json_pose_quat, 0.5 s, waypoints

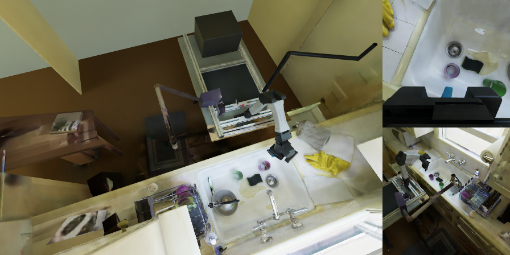R 334 22 76, 34 15 -93, 37 -93 -1, 24. Camera 452 -618 1313, -36 12 -93, 31 95 0
{"arm": {"position": [0.334, 0.022, 0.076], "rotation": [0.042, -0.965, -0.183, -0.183], "gripper": 0.024}}

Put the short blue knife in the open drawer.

{"arm": {"position": [0.271, 0.209, 0.093], "rotation": [0.046, -0.945, -0.261, -0.194], "gripper": 0.019}}
